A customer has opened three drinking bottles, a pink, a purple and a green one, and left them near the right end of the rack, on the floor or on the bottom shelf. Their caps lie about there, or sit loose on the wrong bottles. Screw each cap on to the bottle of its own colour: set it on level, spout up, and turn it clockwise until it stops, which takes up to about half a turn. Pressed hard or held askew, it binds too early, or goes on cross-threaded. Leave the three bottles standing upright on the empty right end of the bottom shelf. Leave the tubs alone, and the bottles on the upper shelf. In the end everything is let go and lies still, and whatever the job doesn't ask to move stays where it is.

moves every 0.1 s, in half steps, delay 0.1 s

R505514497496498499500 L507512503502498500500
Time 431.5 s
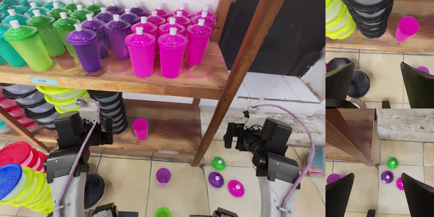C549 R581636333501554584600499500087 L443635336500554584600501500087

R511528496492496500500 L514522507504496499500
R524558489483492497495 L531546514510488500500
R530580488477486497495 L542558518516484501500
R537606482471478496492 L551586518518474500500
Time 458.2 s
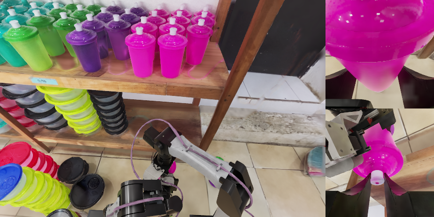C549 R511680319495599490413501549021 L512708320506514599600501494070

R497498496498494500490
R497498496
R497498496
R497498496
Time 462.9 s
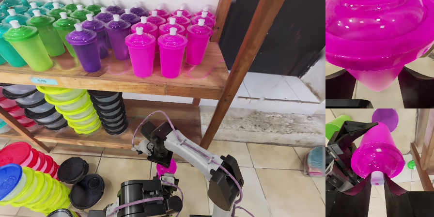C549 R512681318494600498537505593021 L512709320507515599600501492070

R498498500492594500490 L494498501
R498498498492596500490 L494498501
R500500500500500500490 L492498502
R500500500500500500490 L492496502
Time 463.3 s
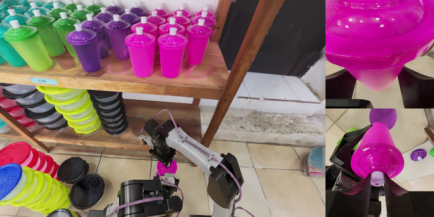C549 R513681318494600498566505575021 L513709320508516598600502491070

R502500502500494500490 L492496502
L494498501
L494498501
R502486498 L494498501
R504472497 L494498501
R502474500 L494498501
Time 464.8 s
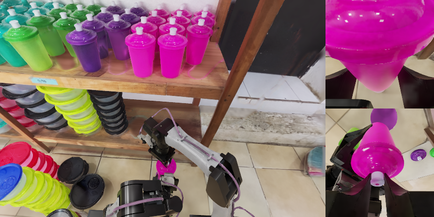C549 R512679319494600498562505578021 L512707320506514599600501494070

R502490502 L502508500
R502492502 L502508500
R502492502 L502508500
R502502502 L502508500
R500512502 L500510498
R500512500502526500490 L500510500
R502510500500550498490 L500510500
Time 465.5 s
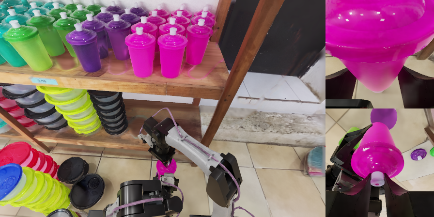C549 R512679319494600498563506577021 L512707320506513599600501494070

R504510497499572496490 L500510498
R504510497501586494490 L500508498
R502510498501592494490 L500508500497502505490
R502510500500594492490 L498508500497502507490
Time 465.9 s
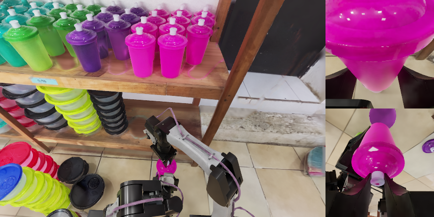C549 R512679318495600498583505556022 L512707320506514599600499494070

R502510500503570493490 L500506500
R502508502503542495490 L502504500
R502508502504524497490 L502504500
R502508502504516499490 L502504500
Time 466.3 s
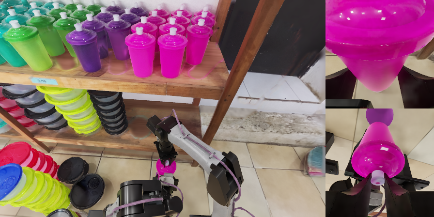C549 R512679318497600499596503529021 L512708320505514599600500495069

R502508500504512499490 L504502499
R504506499504510497490 L504502499
R504504497504506497490
hold
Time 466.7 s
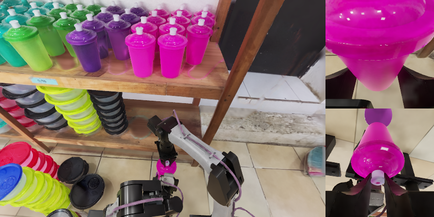C549 R513680318499600500597501524021 L512709319506515599600501493069

hold
hold
L500496502
hold
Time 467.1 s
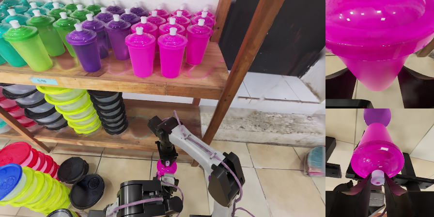C549 R513680318499600501597501523021 L512709319507515599600502493069

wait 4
R500500500500498500525
R500502500500498500525
R498502500498498502517
R497504496
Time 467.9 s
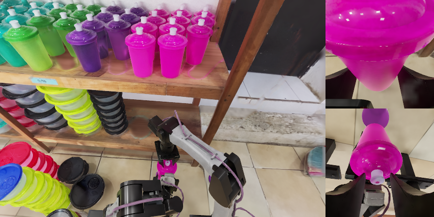C549 R513680319500600502598500522045 L512708319506515599600504493069

R495504497
R495504497
R496494499
R496484501
R499460504
R496438511
R520434506509500506500
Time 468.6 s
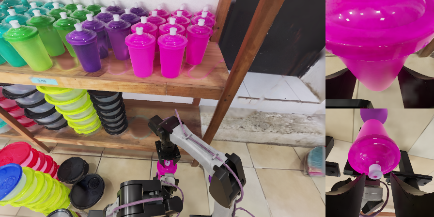C549 R514674318500600501597499523045 L512708319506515599600503493069

R548442494514504507500
R582444481524510507500 L500492510500502498490
R603440475532516508500 L496484519
R573432505531518504500 L489470543501508504490
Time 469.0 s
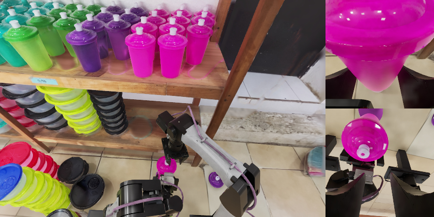C549 R522666315496600509598503519045 L512707321505514599600499495069

R532428538526518499500 L482460563500514510490
R512446549517516494500 L477454588498520519490
R512462549517516494500 L485446605498526521490
R515482534509512496500 L502448620500530518490
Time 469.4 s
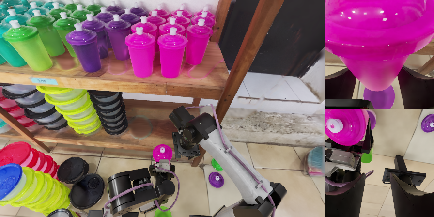C549 R529654318494597525599503512045 L506697337502513599600496498069

R511492524505510495500 L522454628501534514490
R506496517504506497500 L548468635502536510490
R501496516502506498500 L559478639504534507490
R501496514 L570502641504528507490
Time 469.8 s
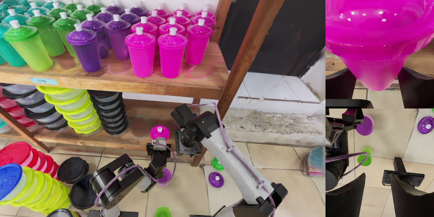C549 R530654319495596526599502510045 L505688362506510599600497494069

R501496514 L569528637502522510490
R500498512 L567534637502516508490
R502502508 L561530638502510508490
L553524640503506505490
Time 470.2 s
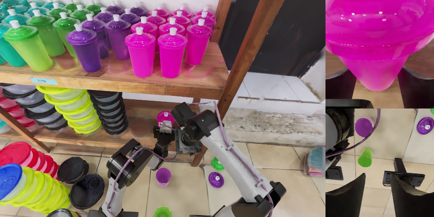C549 R530653321497596527600501508045 L513691386509509599600499491069

L549524639505504505490
L539544608505504505490
L531564579502504508490
L523578540498506509490
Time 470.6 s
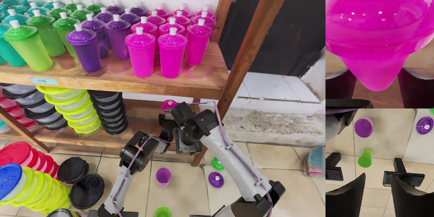C549 R530653321497596527600501507045 L518694407506504600600498495069

L518578519498508509490
L515558505497508507490
L513544503499508504490
L513526503501508504490
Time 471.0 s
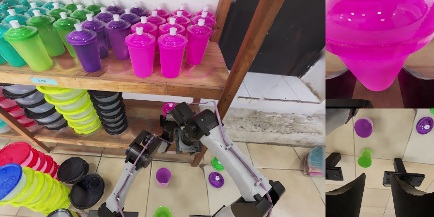C549 R530653321497596527600501507045 L519701409505506600600500495069

L513522503501508504490
L513524503499508504490
L513524503497508505490
L513524503497508507490
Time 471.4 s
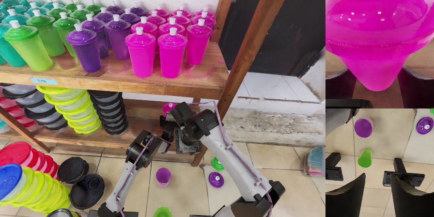C549 R530653321497596527600501507045 L519701409505505600600499495069

L513524501497508505490
L510524500497506505490
L506516499499504504490
L504506501
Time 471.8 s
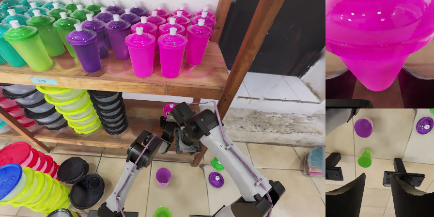C549 R530653321497596527600501507045 L520704409508506600600501492069

hold
hold
hold
hold
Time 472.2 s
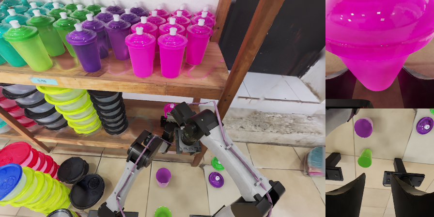C549 R530653321497596527600501507045 L521704409508506599600502491069

L500502500500500500519
L500502500500500500519
L500502498500500500516
hold
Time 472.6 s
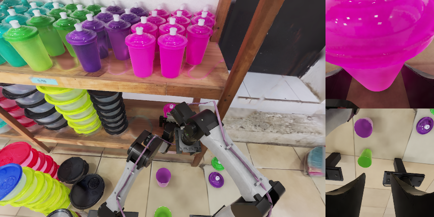C549 R530653321497596527600501507045 L521704409509505599600502491086

hold
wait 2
L499500486
L497498476
L493498448
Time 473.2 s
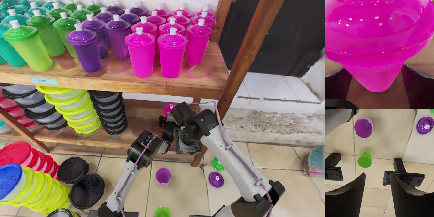C549 R530653321497596527600501507045 L520704409509504600600501491087

L492494424
L475464409
L463436399502502498500
L431418402505504497500
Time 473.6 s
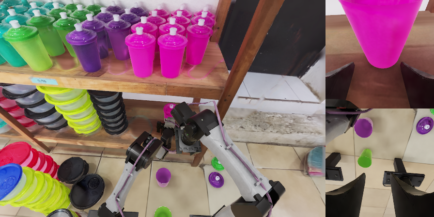C549 R530653321497596527600501507045 L515706396509508599599503490087

L405408407507504496500
R492512500502504500500 L390408414507506496500
R486524501506508499500 L376414424505508497500
R473552499510518498500 L376418425505510497500
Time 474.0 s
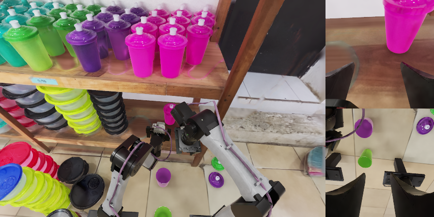C549 R529654322496596529600502506045 L497694382510506599600501490087

R468576492511526496500 L384418424508514498500
R461594488515538495500 L392420422508516498500
R457604490521548494500 L394424420506518499500
R457610490525556493500 L397430417506518499500
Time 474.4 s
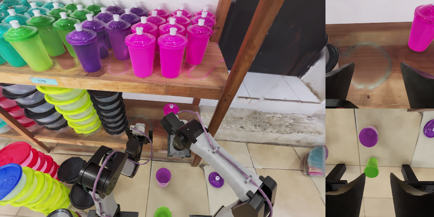C549 R522667322501594534600501496045 L476683372510503599599500490087

R458614494527560490500 L401430414508520498500
R457624501526562486500 L406434413506524499500
R458632503525562485500 L411438414506526499500
R460630502527562484495 L430444420506528499500
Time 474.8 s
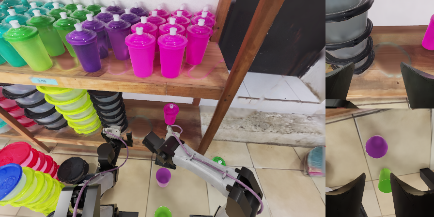C549 R510688321517588544595497469045 L448669359510500600600500490087

R460626504530560486495 L452456426504530497500
R459624509532560485495 L478468441501530496500
R451616518534558489500 L491468457504526497500
R457602527533550493500 L509470476506522499500
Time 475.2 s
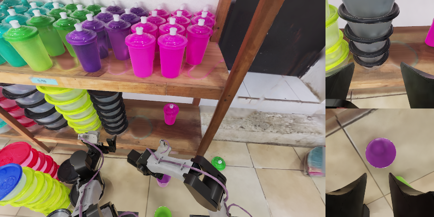C549 R502711321540581543582489444039 L437665350516500599599498484087

R472594530532542495500 L516474487506516499500
R494570530524528497500 L517478492504512499500
R506552527518518498500 L509478494504506499500
R506524521514508499500 L505478495
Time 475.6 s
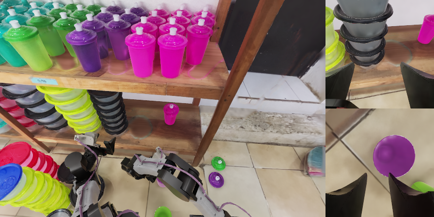C549 R500725324549576543572492431039 L438664349522499597597497478087

R505510515510504500500 L503480495
R504502511508502498500 L502484498
R506502507507502496500 L500492500
R506502507507500496500
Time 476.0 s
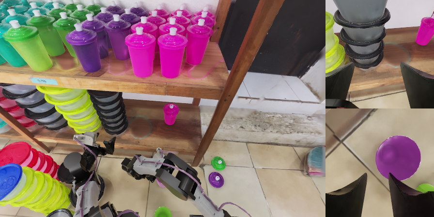C549 R499727325549575544570495429039 L439662348523497597597498476087

R505504505505500497500
R505504503
R504504501
R504504499
